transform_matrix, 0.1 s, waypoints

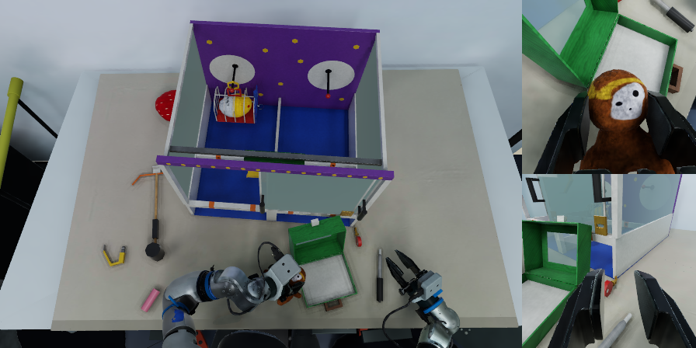R 239 -329 103, 85 53 -1, 53 -85 0, 29. L 205 -85 77, 31 -64 -70, -82 -56 14, 44. Camera 75 -10 1044, 39 1 -92, -2 -100 -1
right matrix: 0.011 0.534 0.846 0.239 0.002 -0.846 0.534 -0.329 1.000 -0.004 -0.011 0.103; gripper: 0.029
left matrix: 0.481 -0.819 0.313 0.205 -0.527 -0.555 -0.643 -0.085 0.701 0.145 -0.699 0.077; gripper: 0.044

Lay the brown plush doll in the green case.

right matrix: 0.016 0.527 0.850 0.239 0.006 -0.850 0.527 -0.329 1.000 -0.003 -0.017 0.102; gripper: 0.030
left matrix: 0.500 -0.794 0.346 0.199 -0.517 -0.594 -0.616 -0.107 0.694 0.129 -0.708 0.077; gripper: 0.037
